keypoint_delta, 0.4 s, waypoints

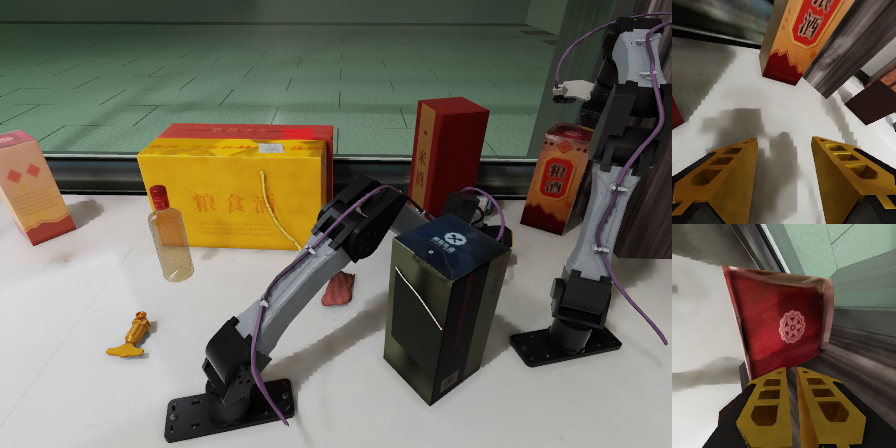R 601 327 947, 20 87 44, 55 -47 69, 6. L 384 563 819, 82 32 48, 58 -47 -67, 51. Camera 619, 0 54 84, 100 0 0

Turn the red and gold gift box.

R499528499497502496493508490 L500500500497502503503498497
